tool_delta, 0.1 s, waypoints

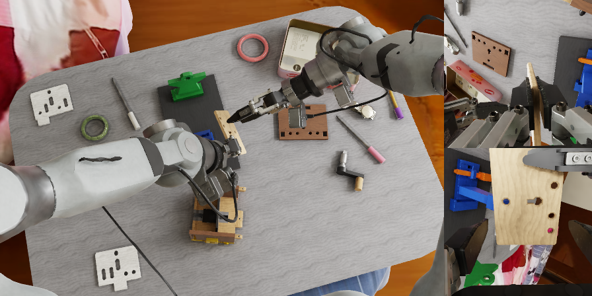R 31 1038 420, -83 48 -27, -38 -85 -37, 81. L 32 1058 361, 38 85 37, -83 48 -26, 6. Camera 1254, 0 95 33, 100 0 0

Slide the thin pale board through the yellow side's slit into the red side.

R500500496500500500501 L500500500499500499494
